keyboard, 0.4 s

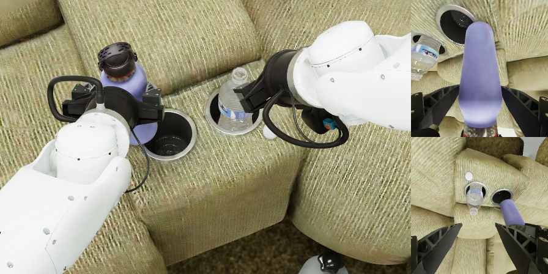R 80 813 461, -35 83 43, -81 -3 -58, 71. L -129 868 477, 5 61 79, -100 1 6, 72. Camera 1014, 0 91 41, 100 0 0

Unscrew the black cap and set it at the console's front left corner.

R> r6 s9 k2 e4 j2 L> r7 s2 x41
